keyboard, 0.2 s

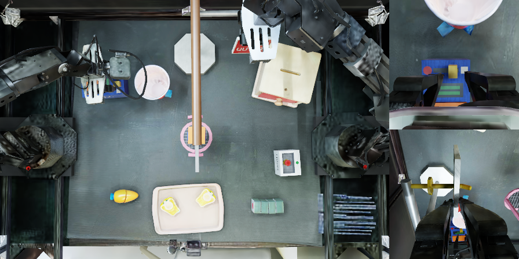R 109 558 216, 0 100 1, 5 1 -100, 5. L -240 758 167, 25 97 1, 8 -1 -100, 27. Camera 861, 0 100 4, 100 0 0

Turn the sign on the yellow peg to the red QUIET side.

R> d1 w1 x5
